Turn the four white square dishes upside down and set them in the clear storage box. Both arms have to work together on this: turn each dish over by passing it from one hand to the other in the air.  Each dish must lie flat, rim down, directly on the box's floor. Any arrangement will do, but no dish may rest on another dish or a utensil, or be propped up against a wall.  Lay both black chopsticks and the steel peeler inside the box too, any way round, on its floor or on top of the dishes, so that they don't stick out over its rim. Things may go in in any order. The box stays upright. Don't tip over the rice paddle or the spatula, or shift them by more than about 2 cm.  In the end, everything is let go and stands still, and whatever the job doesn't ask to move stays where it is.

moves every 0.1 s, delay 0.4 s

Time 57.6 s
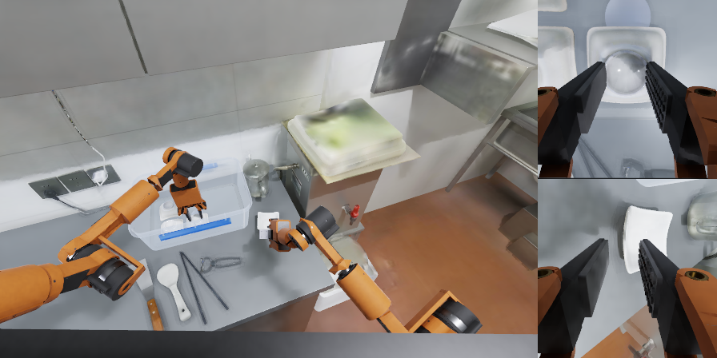C547 R502691369482581556499443582024e575643275 L432701389497600508596500529034e409619309 E500547

R499521513 L500488500500500500527
R498523515 L500477500500500500509
R497519513 L500459499
R497514511 L500445498501500500500
R497511508 L502441493505500501500
R498509506 L504443487508499502500
R498506504e501496508 L503459486506500502500
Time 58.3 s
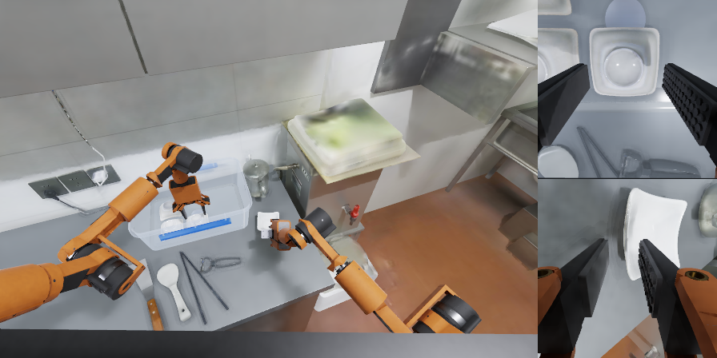C547 R503702375483581556499443582024e575642277 L432691389497600508596501528061e409619309 E500547

R498504504e502496508 L503472489505500502500
R499502503 L501487494
L500498499
hold
hold
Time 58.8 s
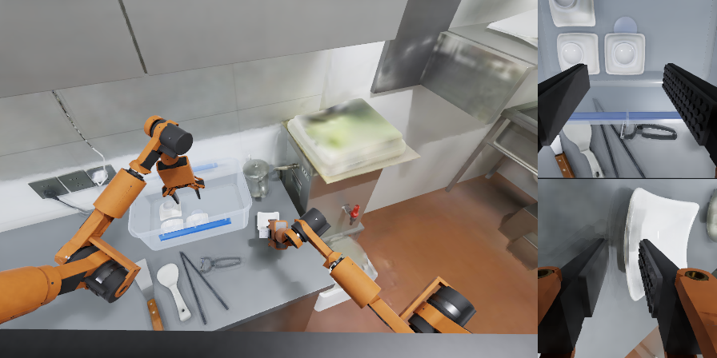C547 R500706378482581556499443582024e574640280 L434665384495598518595499530061e408620308 E500547

hold
hold
R499500500500500500476
R497500500500500500476
R498500500500500500486
hold
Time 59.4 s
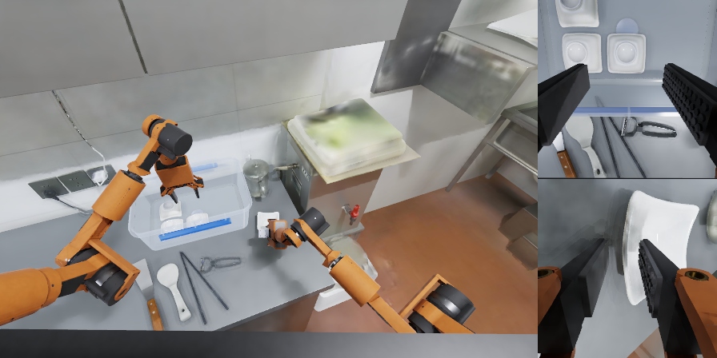C547 R500706378482581556499443582024e574640280 L434665383495598519595500530061e408621308 E500547

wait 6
R502493493 L501499496500501495500
R505485487 L503498493501502491500
R508474476 L504496488502502485500
R511465467 L506495484503503480500
R508462465500500504498 L506494481504503476500
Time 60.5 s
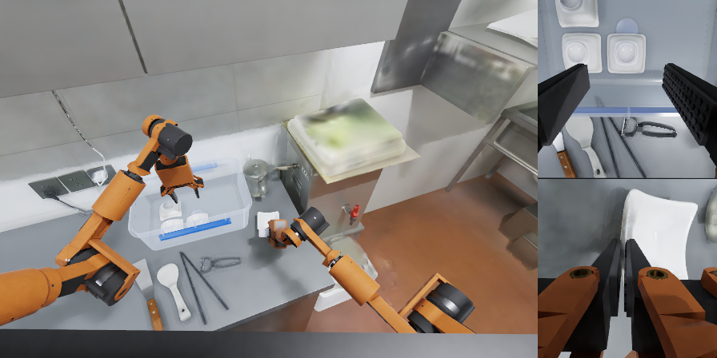C547 R501705378482581556499443582003e575640279 L434664383497598519596497529061e407623306 E500547

R503462467499500509498 L507493479504503475500
R493471477498499515498 L507493479503503474500
R485479486499499520498 L507493479503503474500
R481480489499499525498 L507493479504503474500
R477479489498498527498 L508493479504503474500
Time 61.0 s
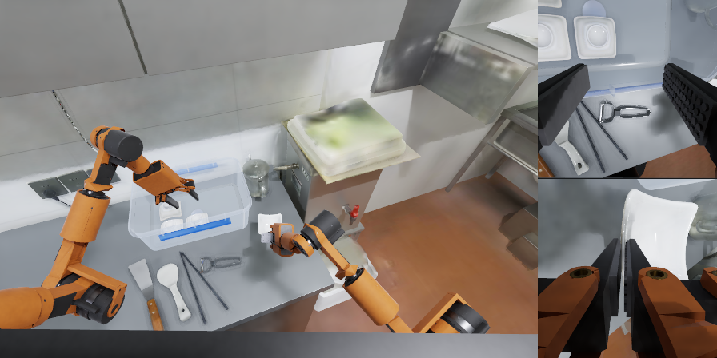C547 R503686362476579556503443582002e581645271 L438661375534591524589461522061e400632294 E500547

R477479490497499528498 L507492479503503474500
R477478490498499528498 L507491479503504474500
R477478489498499528498 L507491480504504474500
R477479490497499528498 L507491480503503474500
R477479490498499528498 L506491479503503474500
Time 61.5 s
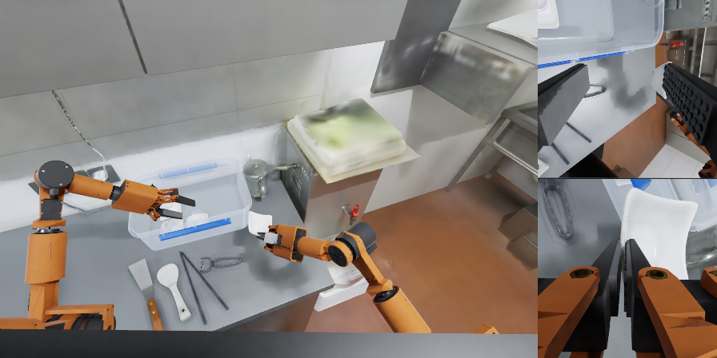C547 R491674355442562553525452584002e591650261 L442656364574562525561422512061e397641278 E500547

R477479490498499528498 L506491480503503475500
R478479490497499528498e514500503 L507493484502503479500
R480481490496498524498 L508494487502502483500
R488488496496500517498 L505496493501501491500
R487486496496500519498e457504470 L514498499500501495500
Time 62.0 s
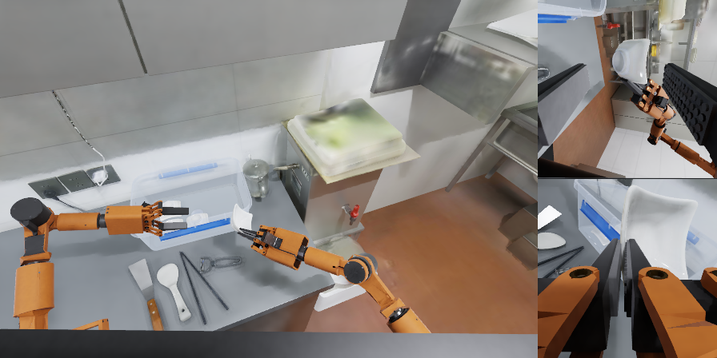C547 R478661349416525549542473586003e597652251 L445651353596519522519402503061e398646267 E500547

R481481492498499524498e440501466 L526498502501501495500
R482483491496499521498 L526499503501500497500
R488487495497499515498 L521500504
R494493498499500507498 L516500503
R499498500 L512500502
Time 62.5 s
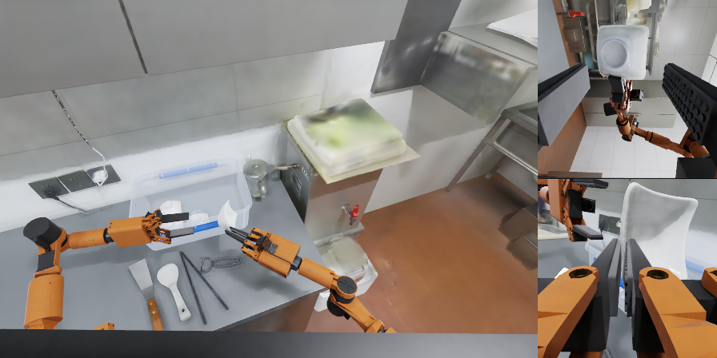C547 R470653346412493546547491588003e590652245 L452650350598501520501400501061e403647265 E500547

L509500502
L507500501
L504500500
hold
hold
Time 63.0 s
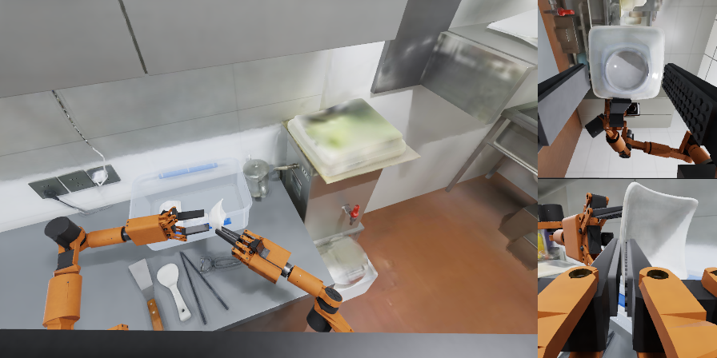C547 R467650345413483546547500588003e578652241 L460649352598500520500400500061e409647265 E500547

hold
L501501501500500501460
L502500502501501501460
L501500501500500501460
L501500500500500500466
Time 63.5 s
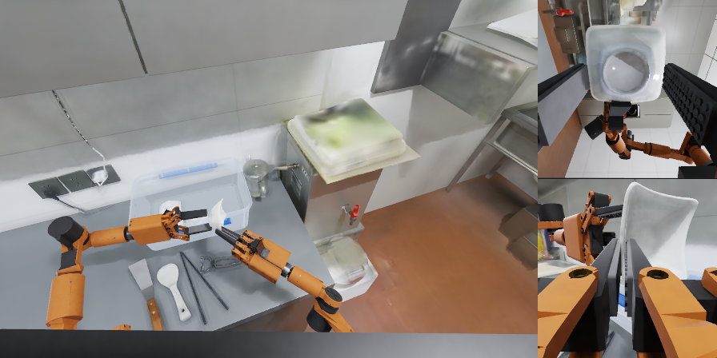C547 R467650345413483546547500588003e578652241 L461649352598500520500400500061e410647265 E500547

L500500501501500500466
L500501501500500500466
hold
hold
hold
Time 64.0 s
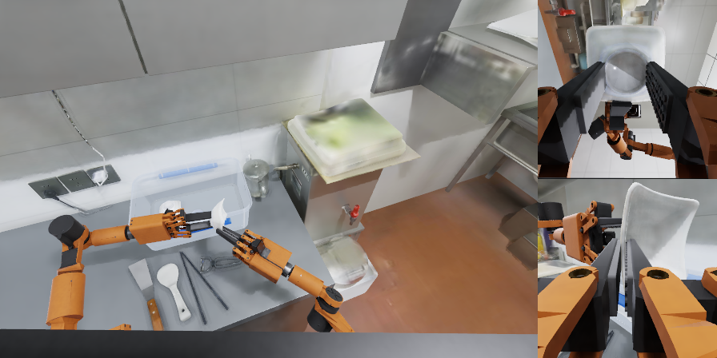C547 R467650345413483547547500588003e578652241 L462649352598501520501400500034e410647265 E500547

hold
R500500500500500500524
R500500500500500500524
R500500500500500500520
hold
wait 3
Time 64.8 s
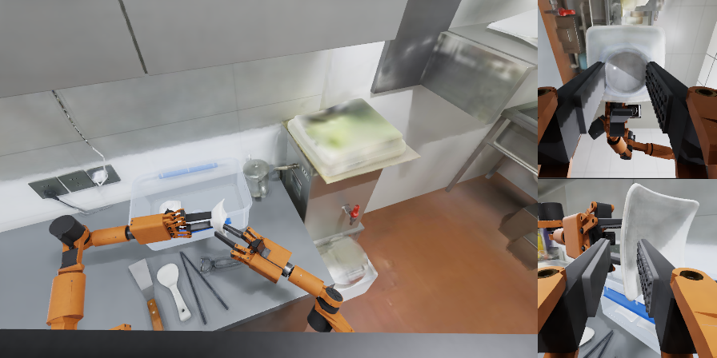C547 R467650345413483547547500588025e579652240 L462649352598501520501400500034e410647265 E500547

R509502495
R520505489
R532509486498500497500 L499501504499499505490
R540512484496501494500 L499503509499498510490
R538513491493503487500 L498505517498498517490
R530514498490504482500 L497507523497497522490e488496514
R518507501495503488500e545496516 L498503515500498514490e490498508
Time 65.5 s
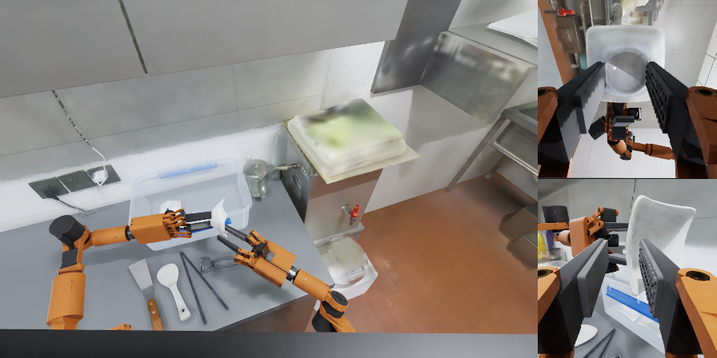C547 R474650341413484546547501588025e586652238 L462650353598503520503400501034e409647266 E500547

R513504499498501490500e526496513 L497504515499497516490
R517507501494502489500 L498504512498498512490
R523508501494502483500 L498502517499498516490
R521508504495503485500 L498504512498498512490
R527511505492505482500e478504493 L497502517500498515490
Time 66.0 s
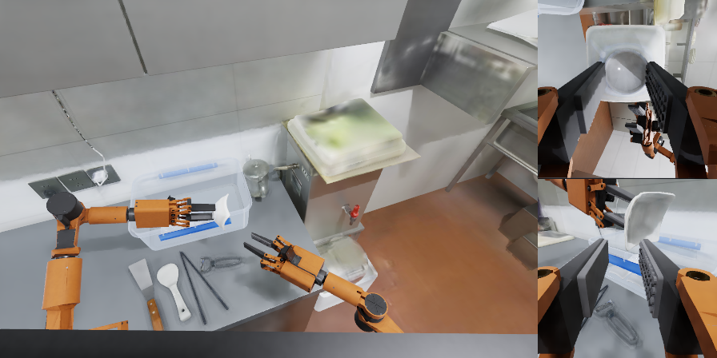C547 R486655337414509550551506586025e609652238 L461653361591534524534406507034e407645271 E500547

R533513502486505478500 L496508523497496524490
R536511504486506477500 L496505528497496528490
R534510503487505477500 L496505528497496528490
R526506502490503483500 L495505529497496528490
R518503503494502488500 L495504529497496527490
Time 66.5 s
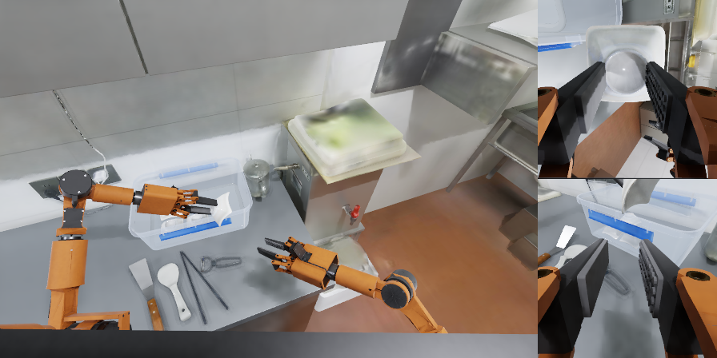C547 R501661339426545550558503582025e608651241 L459655370575561526560421512034e407640281 E500547

R509502502497501494500 L495504528497496527490e509466541
L496504528497496528490e512462540
L495505526497497526490
L496505524497498523490
L498520518496498516490
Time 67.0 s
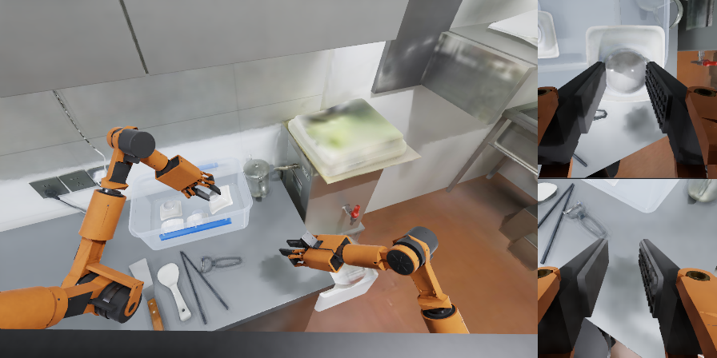C547 R513664340445570545563499578025e601651254 L457659385533591525589462523034e412626302 E500547

L499534514494498511490
L499550506492499505490e507482511
L500555503492500499490e503485509
L499552500494500498490
L500543500497500499490
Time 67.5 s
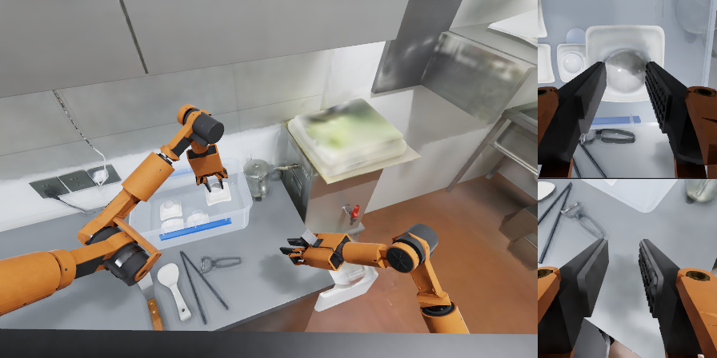C547 R513665340445570545563499578025e600651255 L454670395496599517596499529034e421610315 E500547

Re495501497 L501533500
Re495501496 L501525500
L501517500
L500513500e500494504
L500510500e499493505
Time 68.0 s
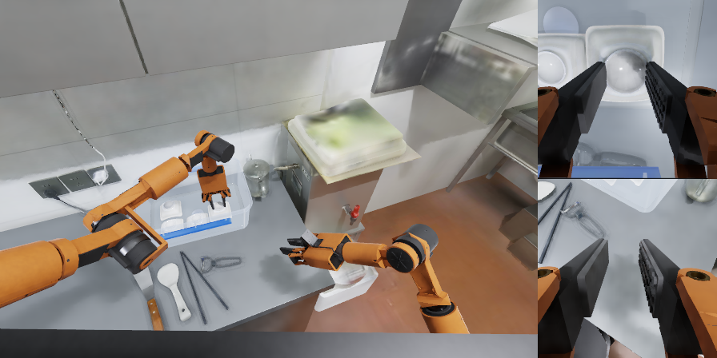C547 R513664340445570545563500578025e600651255 L454695396496600508596501529033e425604318 E500547

L501507500
L500504500
hold
hold
hold
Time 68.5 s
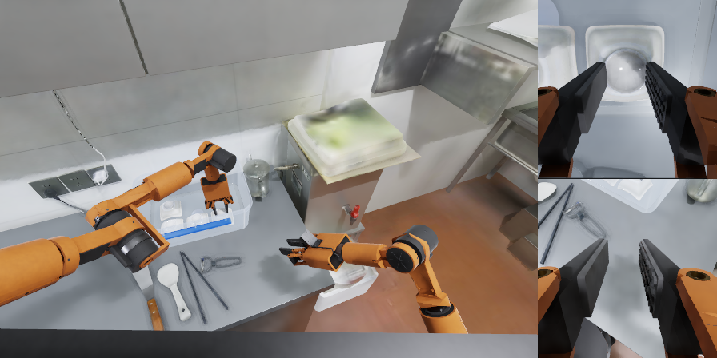C547 R513664340445570545563500578025e599651254 L455701396497600508596500529033e426603319 E500547

L500500501500500500517
L500500500500500500517
L500500500500500500516
L500500500500500500506
hold
hold
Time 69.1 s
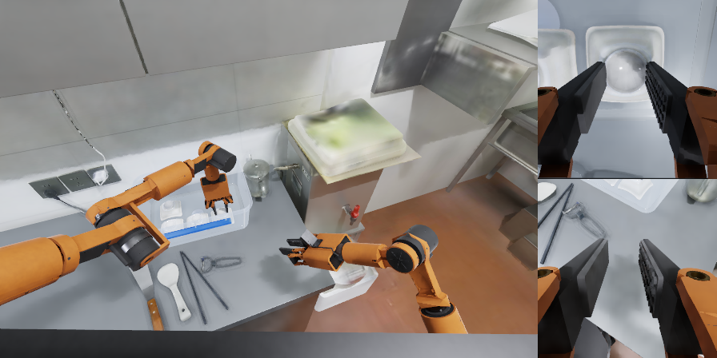C547 R513664340445570545563500578025e599651254 L456701396498600509596500529044e426602320 E500547

hold
L501489499
L501478498
L500465496500495500500
L499454494499490500500
L499452493499483499500
L499453492499476498500e491495504
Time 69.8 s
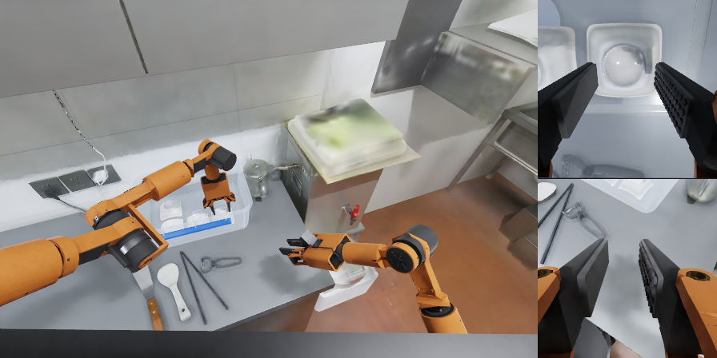C547 R513664340445570545563500578025e599651254 L456696396498600509596500529048e425603319 E500547

L501461484499473498500e492501500
L502467477499473498500
L505483461499473499500
L509494450499473499500
L511503443498474498500
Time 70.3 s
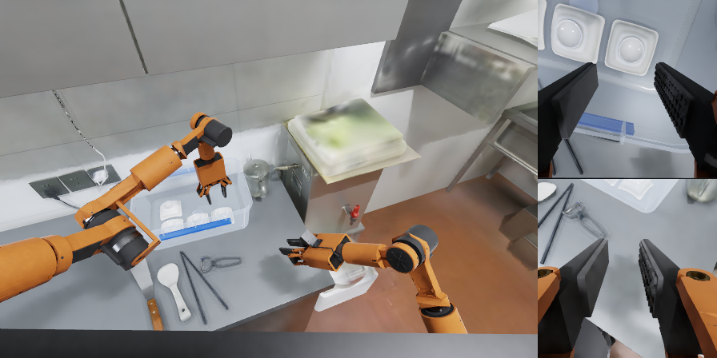C547 R513664340445570545563500578025e599651254 L455672391496600506578499562048e421606318 E500547

L511504442498474498500e506537469
L508516451498476498500e501533470
L506527461499480499500
L502541472499481499500
L500552480499482499500
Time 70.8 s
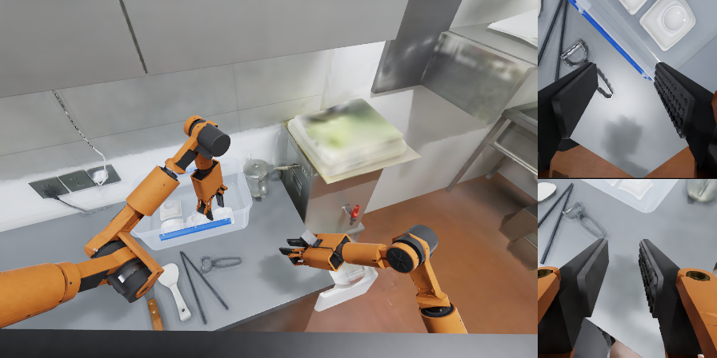C547 R513664340445570545563500578025e599651254 L460668365498600502536499593048e423620307 E500547

L499543487499486499500e489517481
L498530491499491499500e487510490
L498515496500496500500
L500505498
hold
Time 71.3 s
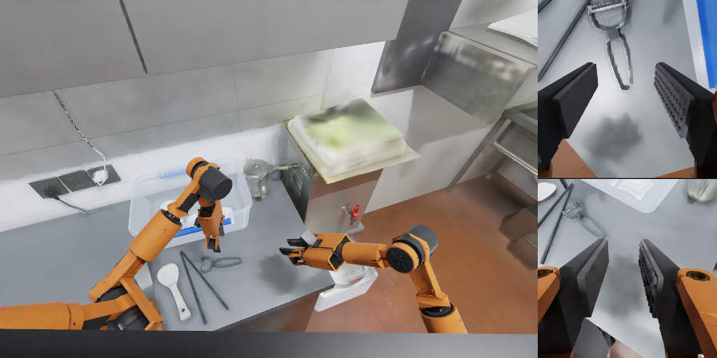C547 R513664340445570545563500578025e599651254 L461688352499600500502500600048e423633293 E500547

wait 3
L501509500500497500500
L501519500499495500500
L502527500499494500500
L503530500500493500500e494504496
L502526499500496500500e490502499
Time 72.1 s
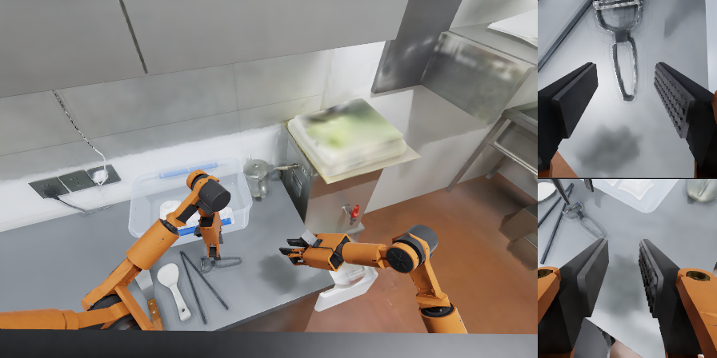C547 R513664340445570545563500578025e599651254 L461693351500600500497500600048e420636290 E500547

L499521500
L500515500
L500512499
L500509500
L500507500e492499504
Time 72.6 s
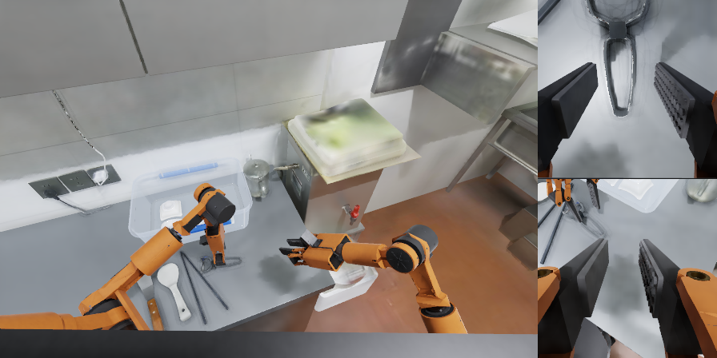C547 R513664340445570545563500578025e599651254 L461706351500600500488500599048e419637289 E500547

L500503500e492498504
hold
hold
hold
L500500498500500500460
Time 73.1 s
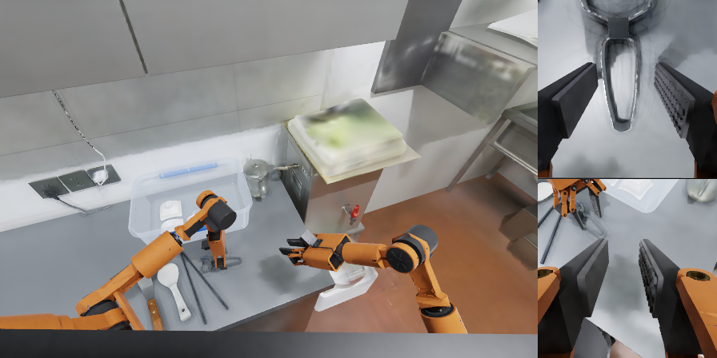C547 R513664340445570545563500578025e599651254 L461710351500600500488500599048e417637289 E500547

L500500497500500500460
L500500499500500500462
L500501499500500500474
L500500500500500500474
L500500500500500500474
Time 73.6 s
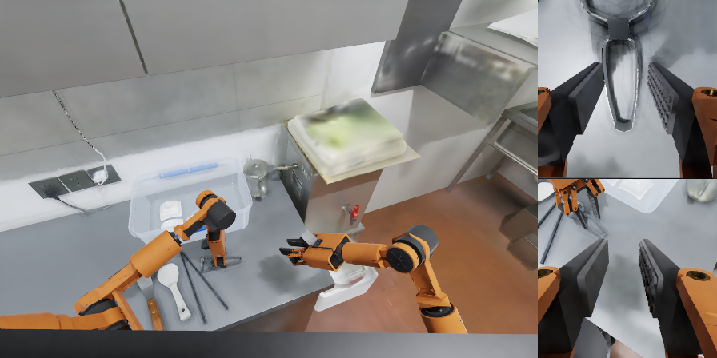C547 R513664340445570545563500578025e599651254 L462710351500600500488500599027e417637289 E500547

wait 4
L500490500
L500480500
L499465500500499500490
L497453499500498500490
L494445501500496500490
L490442502500494500490
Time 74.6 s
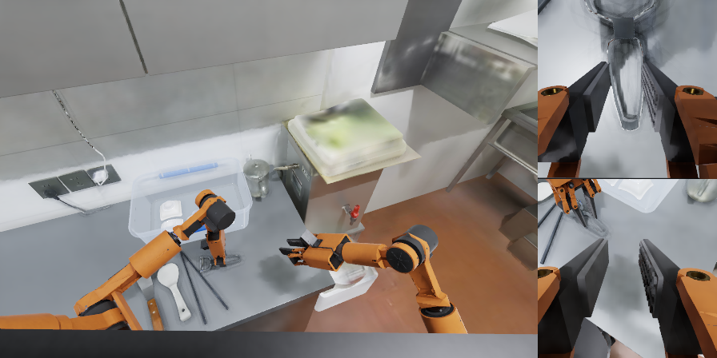C547 R513664340445570545563500578025e599651254 L461706350500600500488500599027e417637290 E500547

L486446514501495499490
L483451526501496499490
L479462539501496500490
L478472548502497501490
L477489553505498501490
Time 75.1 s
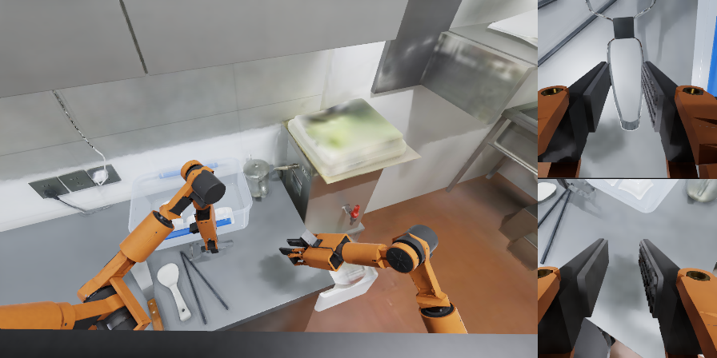C547 R513664340445570545563500578025e599651254 L457679352500600500481500598027e417631297 E500547

L477502556507498500490
L476511555508498501490
L478513555508499501490
L481525549507499501490
L482534544507499501490
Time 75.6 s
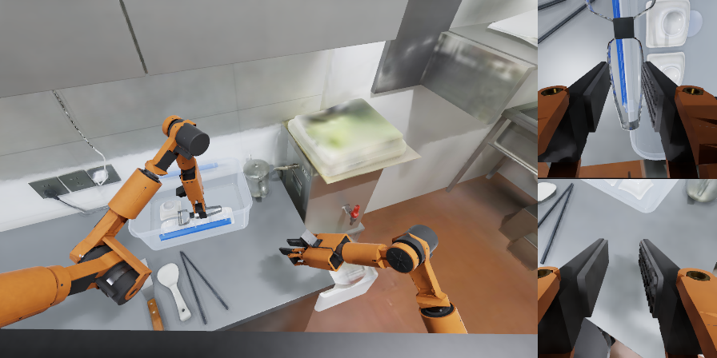C547 R513664340445570545563500578025e599651254 L446669376499600506476494597027e414618310 E500547

L487544533504499501490
L490549526503499500490
L493544520
L495537515502500501490
L499527510
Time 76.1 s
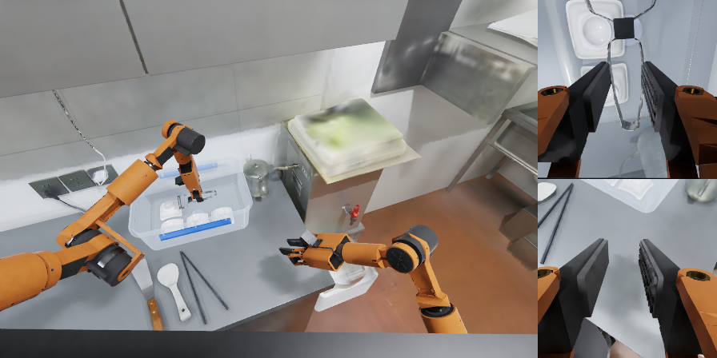C547 R513664340445570545563500578025e599651254 L436684401497598517475482595027e411612315 E500547

L500522506
L500515505
L500510504
L501508503
L501506502
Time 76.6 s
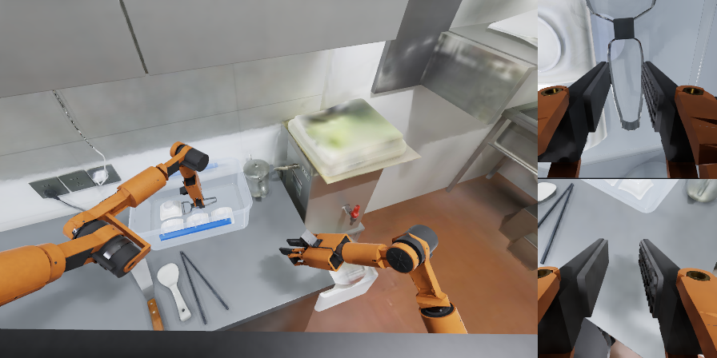C547 R513664340445570545563500578025e599651254 L434703408497598520474480594027e414608317 E500547

L501503501
hold
hold
hold
L500500500500500500514
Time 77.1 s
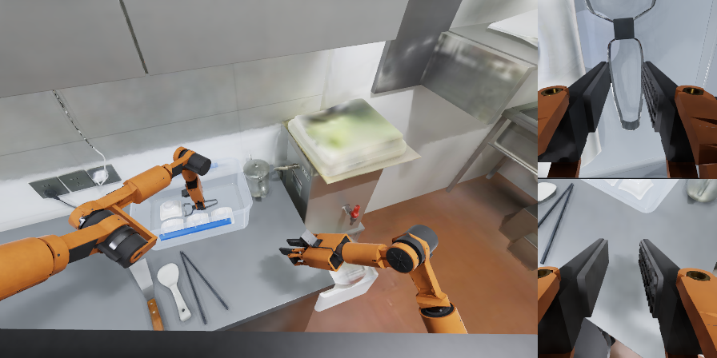C547 R513664340445570545563500578025e599651254 L434707409497598521474479594027e418604320 E500547

L500500500500500500511
L500500500500500500510
hold
hold
hold
hold
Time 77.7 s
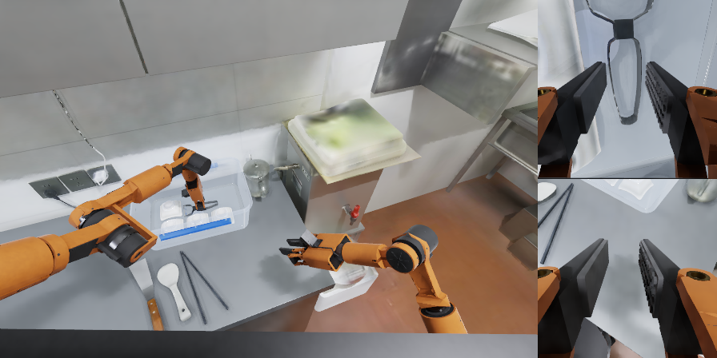C547 R513664340445570545563500578025e599651254 L434707409497598521474479594036e417605319 E500547

L500490498
L501480496
L502466489499503500500
L501456483499506500500
L503451475498513501500
L505451468496518502500
L507454463496520502500
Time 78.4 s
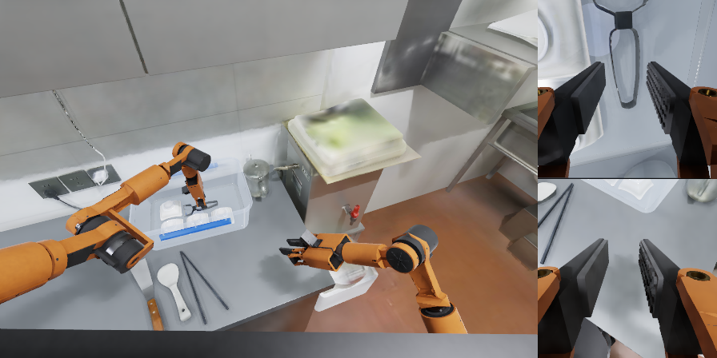C547 R513664340445570545563500578025e599651254 L436698407498598520476480595036e413608317 E500547

L507457459496521501500
L509472451495522501500
L510483445495523502500
L511495440496522502500
L511502439496521502500e499526477
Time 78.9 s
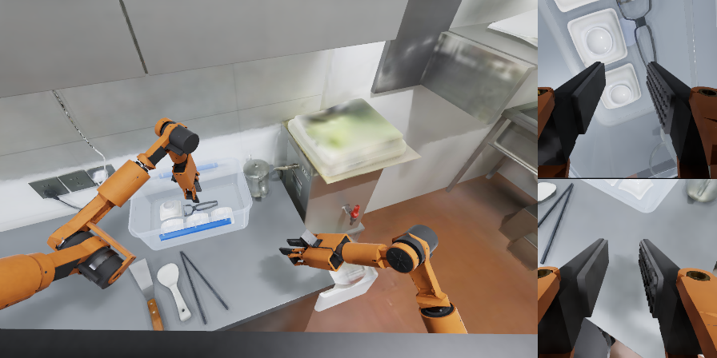C547 R513664340445570545563500578025e599651254 L438671390501599515509485598036e404616312 E500547

L511514440495521502500e501528474
L511521443496520501500
L508535452497517501500
L506546460497514502500
L504550467497511502500
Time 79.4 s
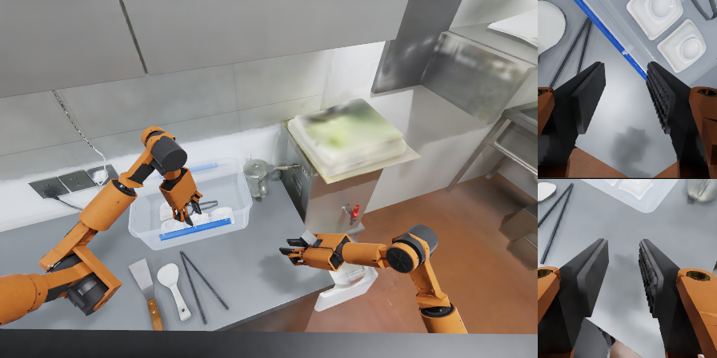C547 R513664340445570545563500578025e599651254 L444669360502600506548493587036e399625303 E500547

L503549472498510501500
L502538480498507500500
L501527486498505500500e500510484
L500513493e503506491
L500504497
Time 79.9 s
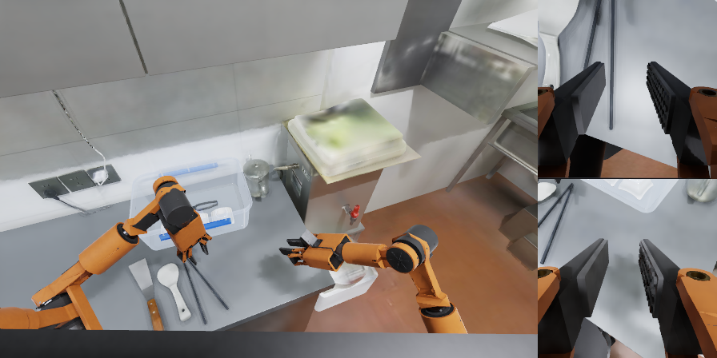C547 R513664340445570545563500578025e599651254 L448691339501600501569498572036e396636291 E500547

hold
hold
hold
L502510498501499501486
L504520495501499501486
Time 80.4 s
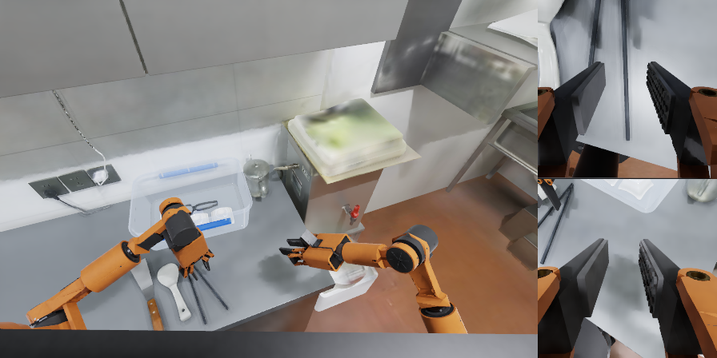C547 R513664340445570545563500578025e599651254 L448699335500600499573500568036e395639285 E500547

L503525496500500501490
L501526498
L501515499
L500504499
hold
hold
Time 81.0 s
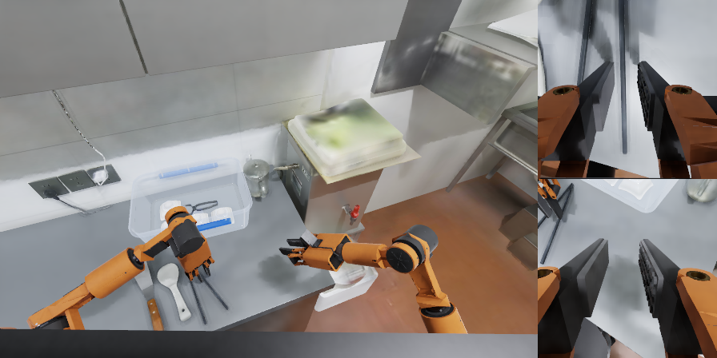C547 R513664340445570545563500578025e599651254 L449708335499600500572500570020e395641283 E500547

L499502500
L499503499500500499500
L499502499
L499503499
L500504500
L500504500
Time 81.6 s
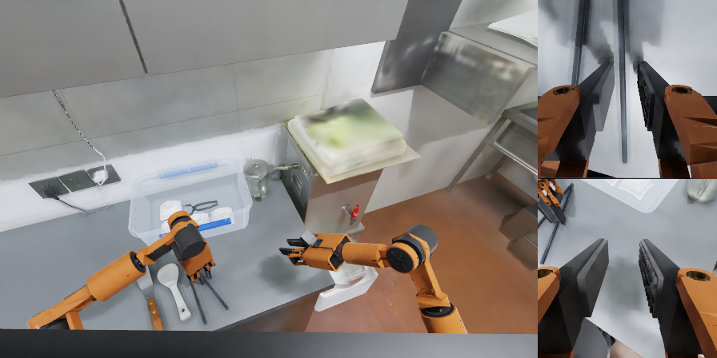C547 R513664340445570545563500578025e599651254 L449709334500600500572500569020e395641282 E500547

L500503499
L500504499
L500504500
L500503500
L500500500
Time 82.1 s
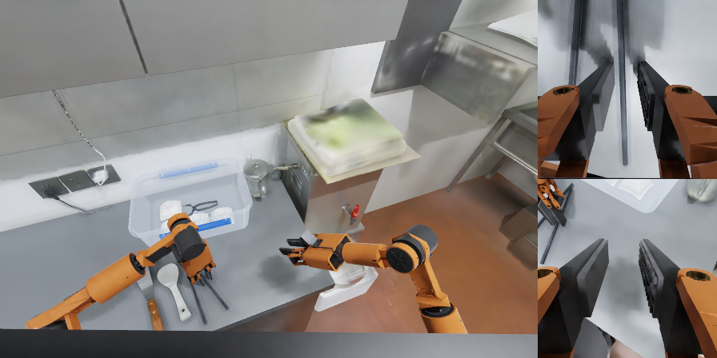C547 R513664340445570545563500578025e599651254 L449711334500600500572500569020e395641281 E500547

L500500500
L500500499
L500499500
hold
L499500499500500500478
L499500499500500500478
L500500500500500500489
hold
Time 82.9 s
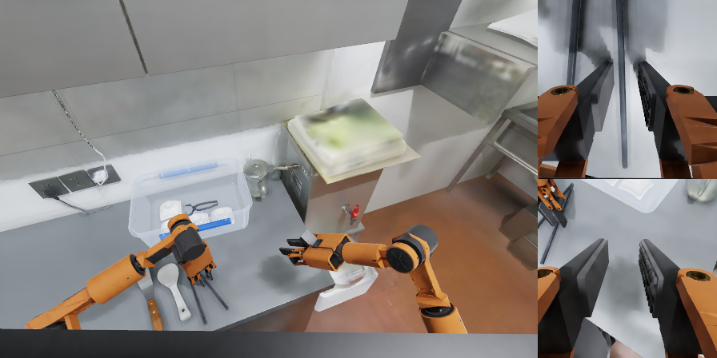C547 R513664340445570545563500578025e599651254 L449711334500600500572499569021e395642281 E500547

hold
hold
hold
hold
hold
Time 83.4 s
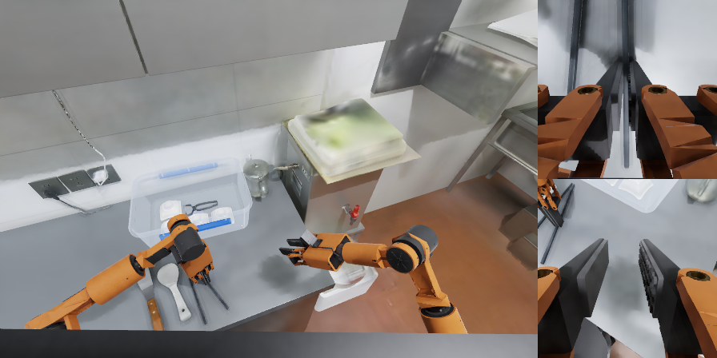C547 R513664340445570545563500578025e599651254 L449711334500600500572500569005e395641281 E500547

hold
L500489500
L500478500
L501468503500495500496
L501462505500491500496
L503462510500483500496
L503465513500476500496
L504465515500474500496e532497508
L503463516500472500496e535495510
L502461525500472499496
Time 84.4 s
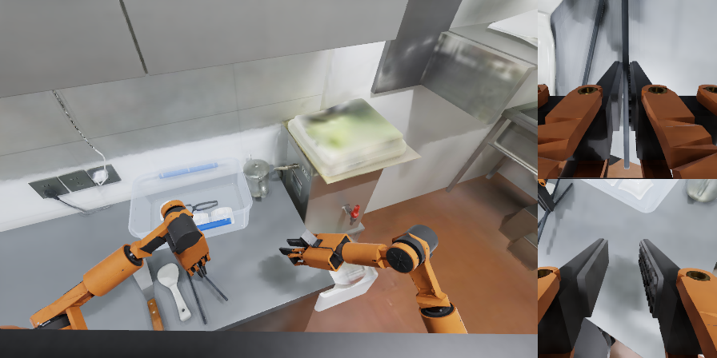C547 R513664340445570545563500578025e599651254 L448695336499600500560500580005e399639285 E500547

L499461535500474499496
L495464547501477500496
L493468555502481500496
L490480560507485501496
L488490563510489501496
